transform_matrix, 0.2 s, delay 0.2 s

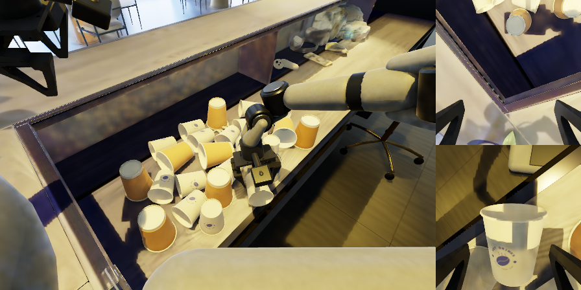R 412 -52 74, -23 -24 -94, -13 97 -21, 76. L 384 315 416, 19 10 -98, -96 -19 -21, 89. Base. Camera 62 60 574, 70 0 -71, 0 -100 0
right matrix: -0.964 -0.129 -0.234 0.412 -0.073 0.969 -0.235 -0.052 0.257 -0.210 -0.943 0.074; gripper: 0.076
left matrix: 0.205 -0.960 0.191 0.384 -0.977 -0.188 0.101 0.315 -0.061 -0.207 -0.976 0.416; gripper: 0.089
base: 0.000 0.000 0.000

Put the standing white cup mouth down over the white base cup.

right matrix: -0.964 -0.129 -0.234 0.407 -0.073 0.969 -0.235 -0.055 0.257 -0.210 -0.943 0.057; gripper: 0.077
left matrix: 0.206 -0.960 0.191 0.384 -0.977 -0.189 0.101 0.315 -0.061 -0.208 -0.976 0.416
